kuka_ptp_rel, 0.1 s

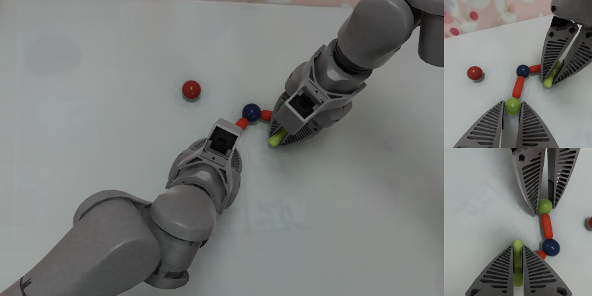R joints 41 -22 -130 -69 30 7 55, 493 -66 23, -15 19 -97, 77 64 0, 16. L joints 31 44 44 -122 -84 58 48, 472 44 22, 48 -27 -84, -50 -87 0, 33. Camera 285 132 799, 23 -11 -97, -8 -99 9

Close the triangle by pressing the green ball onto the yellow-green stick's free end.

R: PTP_REL {A1 -0.17, A2 -0.43, A3 0.10, A4 0.31, A5 0.30, A6 0.60, A7 0.29}
R: GRIP(0.0)
L: PTP_REL {A1 0.34, A2 0.12, A3 0.06, A4 -0.43, A5 0.46, A6 -0.51, A7 -0.15}
L: GRIP(0.0)
